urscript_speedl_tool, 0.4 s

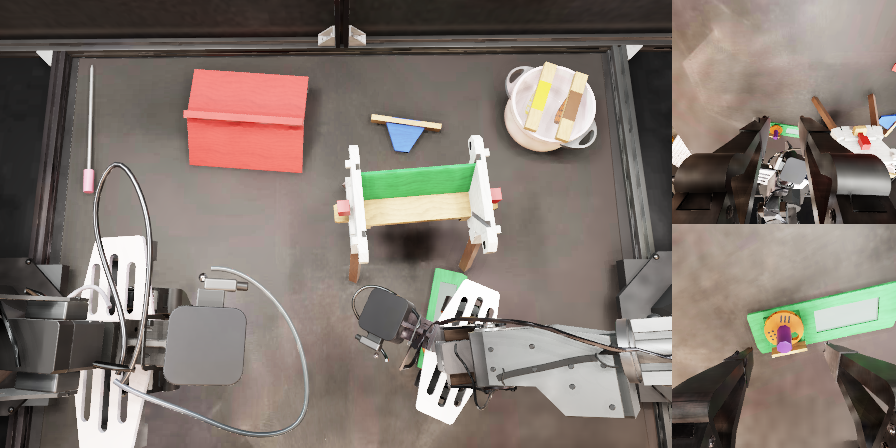R 128 652 -26, 0 100 0, 40 0 92, 55. L -141 462 -8, 30 95 0, -1 0 100, 21. Camera 705, -1 98 20, 100 1 0

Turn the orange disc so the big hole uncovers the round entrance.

speedl(in_tool([0.000, 0.000, 0.010, -0.01, 0.00, -0.62]), a=5) # right
rq_move(13) # right
speedl(in_tool([0.000, 0.000, 0.000, 0.00, 0.00, 0.00]), a=5) # left
rq_move(158) # left
